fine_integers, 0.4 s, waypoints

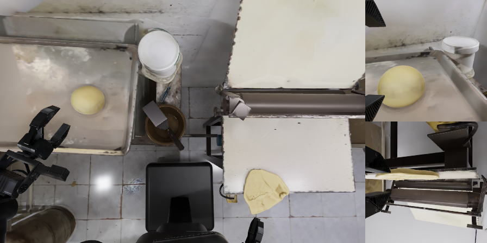R -50 -343 26, 94 -35 0, 1 0 100, 32. L 404 397 261, 84 -31 -46, -43 16 -89, 103. Camera 302 7 931, 11 -2 -99, 0 -100 2
-5046,-34273,2647,13591,9484,9407,3223,40409,39661,26128,-12893,18612,-11313,10300

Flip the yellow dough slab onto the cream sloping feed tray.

-4880,-34368,780,13584,9429,9362,3163,40415,39670,26130,-12888,18609,-11311,10260
